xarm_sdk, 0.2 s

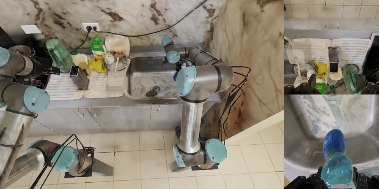R 635 -354 316, -12 -51 -85, 97 -22 0, 61. L 378 443 650, 48 0 -88, 0 100 0, 88. Camera -122 -4 1257, 50 -2 -86, -5 -100 -1
right.set_servo_cartesian([635.2, -354.1, 315.5, 180.0, 31.5, 77.1])
right.set_gripper_position(594)
left.set_servo_cartesian([377.6, 443.1, 650.3, -179.8, 28.5, -179.6])
left.set_gripper_position(850)

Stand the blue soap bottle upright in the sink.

right.set_servo_cartesian([700.4, -285.5, 251.7, 179.9, 32.1, 92.6])
right.set_gripper_position(211)
